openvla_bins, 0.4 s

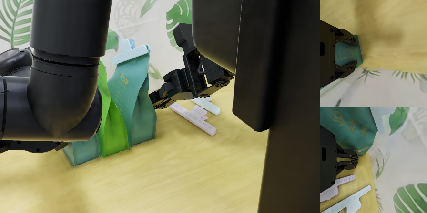R -28 1 1293, -58 36 73, 78 0 63, 0. L -228 64 1165, 13 53 84, -46 -71 53, 61. Camera 743, 0 -83 -56

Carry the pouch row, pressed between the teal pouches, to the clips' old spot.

119 131 124 128 128 129 0 136 126 132 128 130 127 163
